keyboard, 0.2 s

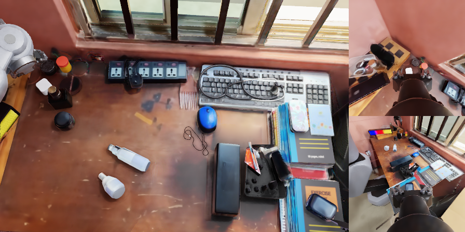R 417 821 100, -50 80 33, 55 0 84, 89. L -453 852 524, -27 89 36, 80 0 60, 70. Camera 989, 0 92 39, 100 0 0

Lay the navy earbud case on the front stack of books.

esc
